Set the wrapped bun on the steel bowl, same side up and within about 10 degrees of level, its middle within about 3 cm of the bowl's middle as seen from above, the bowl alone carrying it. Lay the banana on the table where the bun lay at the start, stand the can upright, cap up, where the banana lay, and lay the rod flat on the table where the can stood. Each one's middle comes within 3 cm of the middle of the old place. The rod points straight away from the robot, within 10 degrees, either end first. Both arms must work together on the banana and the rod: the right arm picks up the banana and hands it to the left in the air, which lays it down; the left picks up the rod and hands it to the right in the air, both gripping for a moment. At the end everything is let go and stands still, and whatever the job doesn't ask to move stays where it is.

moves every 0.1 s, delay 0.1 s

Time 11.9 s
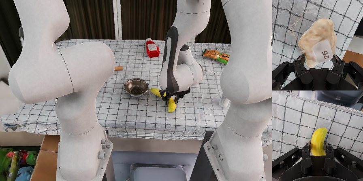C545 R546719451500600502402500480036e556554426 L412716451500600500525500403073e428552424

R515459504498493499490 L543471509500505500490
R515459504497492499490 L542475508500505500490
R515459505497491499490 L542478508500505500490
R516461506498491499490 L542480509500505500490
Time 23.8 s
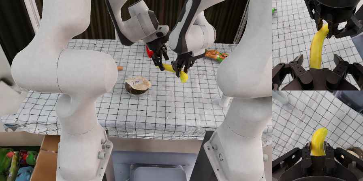C545 R557691472500600500412500452035e574533414 L539686484546587483468499405085e471547427

L503506502501503498500
L502506502501503498500
L502507502502503498500
L502508502502503499500
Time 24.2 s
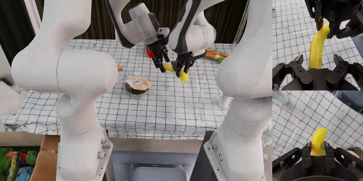C545 R557691472500600500412500452035e574533414 L540689484546587482468498405085e471549428

L502507502502503499500
L501504502502503499500
L500502503502503499500
L500500503502503499500
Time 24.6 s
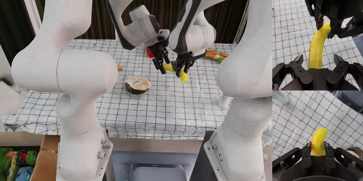C545 R557691472500600500412500452035e574533414 L540691483547587482467498405085e471551429

L499499503502503499500
L499499503502503499500
L499499502502503499500
L499499502502503499500
L499499502502503499500
L499499502502503499500
L499499502502503499500
L499499502
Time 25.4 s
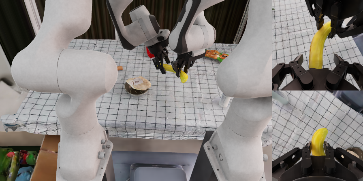C545 R557691472500600500412500452035e574533414 L541691484547587482466499406085e471551429

hold
hold
L499500500500500500460
L499500500500500500460
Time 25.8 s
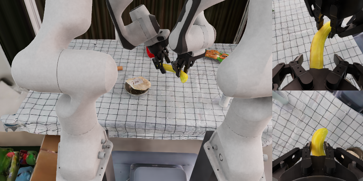C545 R557691472500600500412500452035e574533414 L541691484547587482465500406084e471551429

L499500500500500500460
L499500500500500500460
L499500500500500500460
L499501498499500500460
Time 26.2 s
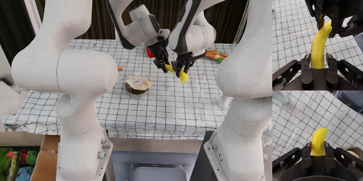C545 R557691472500600500412500452035e574533414 L541691485547587483465501406039e471551429

R501500502 L498501497499500500465
R500500502 L498501497499500500466
R500500502 L498501497499500500466
R500500502 L498501497
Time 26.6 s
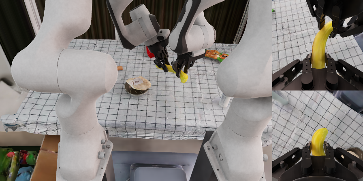C545 R557691472500600500412500452035e574534414 L541691485547587483465501406034e471551429

L498501497
L498501497
L498501497
L498501497
L498501497
R500500502 L498501497
R501500502 L499501497
R501500502 L499501497
R501500502 L499501497
R501500502 L499501497
R501500502 L499501497
R501500502 L499501497
R501500502 L499501497
R501500502 L499501497
R501500502 L499501497
R501500502 L499501497
R501500502500500500540 L499501497
R501500502500500500540 L499501497
R501500502500500500540 L499501497
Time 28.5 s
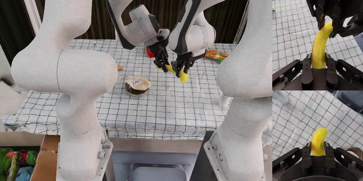C545 R557691472500600500412500452040e574534414 L540691485547586483465500406034e471551430

R500499502500500500536
R499500501500500500523 L502497503
R498501497499499500511 L503495508
R497502493 L504493511
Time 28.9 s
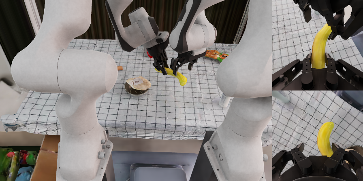C545 R558690474500600502412501453080e574534414 L539693481546586481465498406034e471551430

R496503491 L504493511
R496503490 L504493511
R496503491 L504493511
R496503490 L503494509
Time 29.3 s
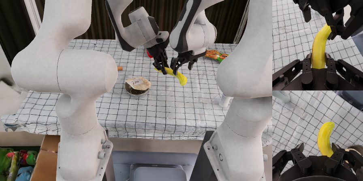C545 R558690474500600502412501453080e575534414 L540692483547586481465499406034e471551430

R496503490 L502496506
R496503490 L502498502
R499492490
R502480489
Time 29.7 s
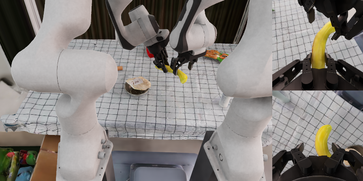C545 R558690474500600502412501453080e575533414 L540691485547586483465500406034e471551430

R512469485498494500500 L494500497
R522461480497489500500 L487500496
R523464477497488499500 L485500495
R528468473497487499500 L472501491
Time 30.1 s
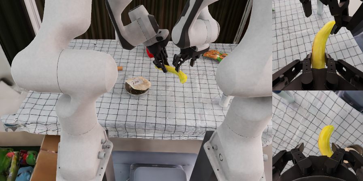C545 R562684475500600502414501449080e577530411 L539691485547586483465500406034e470551430

R529474470497485499500 L461502488
R528480470497484499500 L456501485
R529485470497484500500 L452499484
R530487471497484500500 L451497483
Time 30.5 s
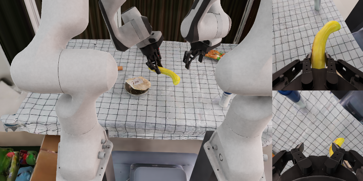C545 R571677472500600502421501439080e582525403 L530693484547586482464500407034e466550430

R530488471497484500500 L451496482
R520490475497488500500 L465495484
R519491475497488500500 L465495483
R520492474497487500500 L464495483
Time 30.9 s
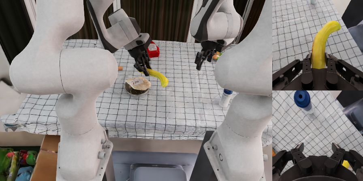C545 R582675468500600502430502429080e587522399 L515694481547587482465500406034e458548428

R524492473497485500500 L459496482
R518493476497489500500 L467496484
R519493476498489500500 L464496484
R520492476498487500500 L462496484
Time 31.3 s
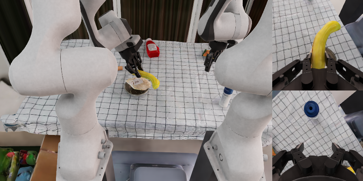C545 R590674465500600502438502421080e589521397 L504695478547587483465500406034e453546427

R524492474498485500500 L457496482
R517493477498489501500 L466496484
R519493477498489501500 L463496484
R519493477498488501500 L461496483
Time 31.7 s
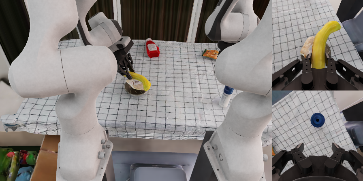C545 R598674463501600502447502415080e592520394 L494696476547586483465501406034e448545426

R522493476498486501500 L456497482
R515494478498489501500 L465496484
R517493478498489501500 L463497484
R518493478498487501500 L461497483
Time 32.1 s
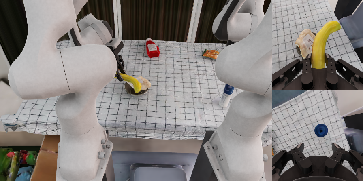C545 R607673460501600502457502410080e594519392 L483696473548586483466501406034e444543424

R521493476498486501500 L456497482
R515493478498489501500 L465497484
R505494481498493501500 L463497483
R496495485498496501500 L460497482
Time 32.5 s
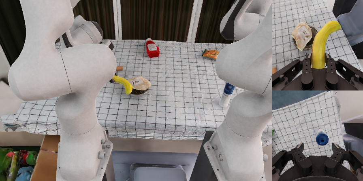C545 R615672457501600502467502406080e596519390 L471697471548586484467502406034e439543422

R491496487498497501500 L455498481
R490496487498497501500 L464497483
R490496488498497501500 L463497483
R490496488498498501500 L461497482
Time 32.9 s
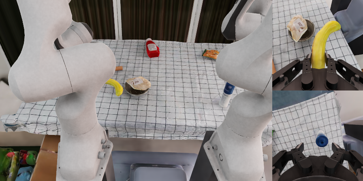C545 R615672456501600502468502405080e596519390 L461698469548586484467502406034e435543421

R490496488498498501500 L456498481
R490496488498498501500 L465497484
R490496488498498501500 L463497484
R490496488498498501500 L462498485
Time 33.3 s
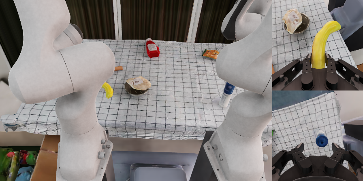C545 R615672456501600502468502405080e596519390 L450698465548586484467501406034e431542419

R490496488498498501500 L456498485
R491496489 L465498488
R493496492 L463499488
R496497496 L461500488
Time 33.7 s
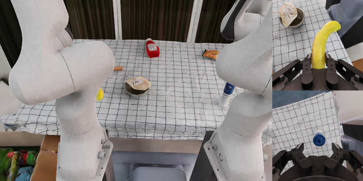C545 R614672454500600501469501405080e595518389 L438699462548586484467501406034e428542417

R499498499 L456501487
L466501489
R501501502 L464505489
R501502502 L462508489
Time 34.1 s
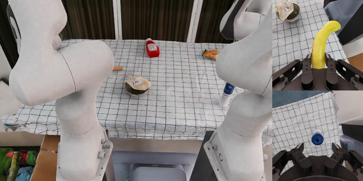C545 R613670453500600501469501405080e594517387 L426698459547587485467502406034e424543415

R500502502 L457512488
R500502502 L466512490
R500502502 L466519490
R500502502 L465524490
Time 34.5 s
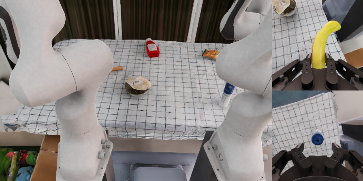C545 R613670453500600501469501405080e594517387 L416699457547587485467502406034e420544414

R500502502 L461529489
R500502502 L470525491
R501502502 L474529492
R501502502 L480531494
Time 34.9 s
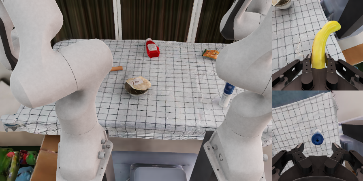C545 R613670453500600500469500405080e594517387 L406705454547587485467502406034e415550415

R501502502 L482531495
R501502502 L485528495
R501502502 L487526496
R501502502 L489523496
